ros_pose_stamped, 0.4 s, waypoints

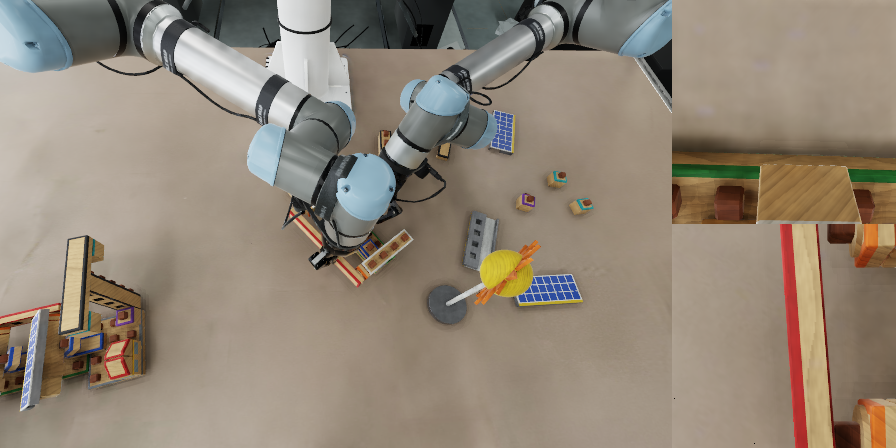R 577 49 72, -6 -6 -100, -58 81 -1, 17. L 489 109 70, 31 -39 -86, 78 62 0, 32. Camera 800 5 697, -43 7 -90, 6 100 5
right_pose: {position: {x: 0.5766, y: 0.0493, z: 0.0716}, orientation: {x: 0.306, y: -0.951, z: 0.017, w: 0.036}}
right_gripper: {position: 0.0171}
left_pose: {position: {x: 0.4892, y: 0.1089, z: 0.0697}, orientation: {x: 0.421, y: 0.869, z: -0.113, w: 0.235}}
left_gripper: {position: 0.0321}

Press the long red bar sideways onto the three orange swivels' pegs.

right_pose: {position: {x: 0.5747, y: 0.0465, z: 0.0691}, orientation: {x: 0.307, y: -0.951, z: 0.018, w: 0.036}}
right_gripper: {position: 0.0003}
left_pose: {position: {x: 0.4891, y: 0.1092, z: 0.0695}, orientation: {x: 0.419, y: 0.871, z: -0.112, w: 0.230}}
left_gripper: {position: 0.0008}
